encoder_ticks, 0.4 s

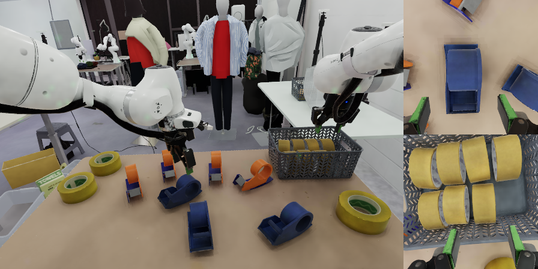R joints 1 2 -6 -115 0 134 0, 630 -468 197, 28 -2 -96, -6 -100 0, 58. L joints -34 14 2 -107 -3 126 23, 534 50 129, 6 -8 -99, -81 -58 0, 76. Camera -93 -56 569, 89 5 -45, 2 -100 -7
2062,2075,1975,735,2053,3576,2047,58,1661,2207,2065,836,2018,3483,2305,76

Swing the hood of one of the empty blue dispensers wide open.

2062,2076,1975,736,2053,3576,2047,58,1661,2235,2062,820,2015,3526,2308,76
